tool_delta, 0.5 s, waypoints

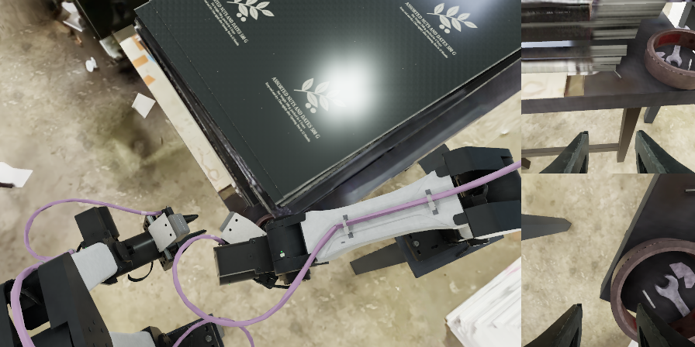R 2 755 83, -17 98 11, 52 0 85, 35. L -131 770 141, 79 40 46, 50 -1 -86, 30. Camera 814, 0 95 31, 100 0 0

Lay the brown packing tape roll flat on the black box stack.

R498505516499499500499 L501500500500500499499
